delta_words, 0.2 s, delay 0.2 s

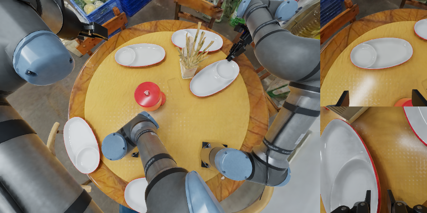R 405 732 491, -52 68 -52, 7 65 76, 26. L -251 354 341, 7 88 47, 99 -2 -11, 87. Camera 767, -6 97 23, 100 6 0

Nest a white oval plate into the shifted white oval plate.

R left 6 down 4 near 4 tipaway 0 close 26
